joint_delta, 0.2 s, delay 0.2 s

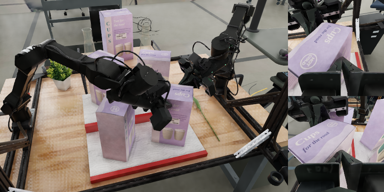R joints 45 70 41 -2 31 17, -184 -139 216, -14 89 -43, 99 15 0, 0. L joints -36 127 112 -29 -35 -17, -262 -69 212, 12 -83 -55, -99 -4 -17, 0. Camera -753 153 671, 76 -22 -62, -27 -96 1

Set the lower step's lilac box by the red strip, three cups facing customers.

R502496520481487496500 L511500524475482497500
